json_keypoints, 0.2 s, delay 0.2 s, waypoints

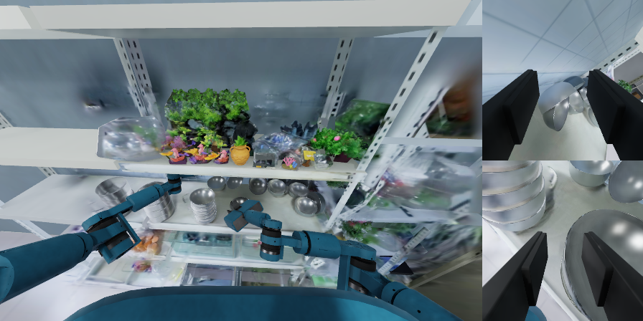R 497 44 109, 62 46 -64, 65 -76 9, 28. L 743 72 187, 48 -86 -17, -56 -45 70, 39. Base. Camera 58 1 712, 81 0 -58, 1 -100 0
{"right": {"points": [422.9, -10.7, 185.5, 481.8, 62.2, 106.8, 512.7, 25.9, 111.0]}, "left": {"points": [685.3, 174.8, 207.5, 727.0, 58.6, 207.5, 759.8, 85.2, 166.6]}, "base": [0.0, 0.0, 0.000]}

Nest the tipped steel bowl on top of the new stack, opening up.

{"right": {"points": [422.0, -13.4, 193.0, 481.9, 59.5, 115.0, 512.6, 23.5, 119.4]}, "left": {"points": [684.7, 175.9, 209.6, 725.3, 59.1, 210.2, 761.1, 86.7, 170.8]}, "base": [-0.2, -0.3, -0.001]}
